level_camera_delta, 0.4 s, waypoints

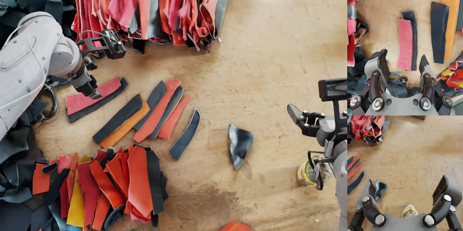R 297 821 260, -10 57 81, 99 2 12, 121. L -198 959 349, 17 98 4, 47 -5 -88, 61. Camera 1025, 0 96 27, 100 0 0

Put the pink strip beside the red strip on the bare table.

L506526496494503508494
